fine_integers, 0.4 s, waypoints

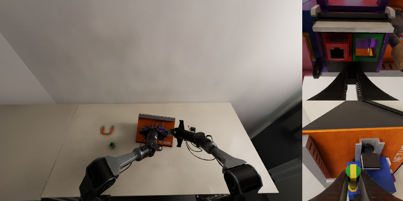R 384 -133 142, 58 48 -65, -78 12 -61, 16. L 392 -4 159, 84 -12 -54, 14 99 0, 12. Camera -52 34 926, 67 -2 -74, -1 -100 2
38425,-13292,14162,-16655,15639,-1299,1588,39234,-431,15901,1464,21349,-808,1195

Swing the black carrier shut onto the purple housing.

38490,-12883,14154,-16638,15685,-1319,0,39244,-418,15902,1468,21350,-813,992
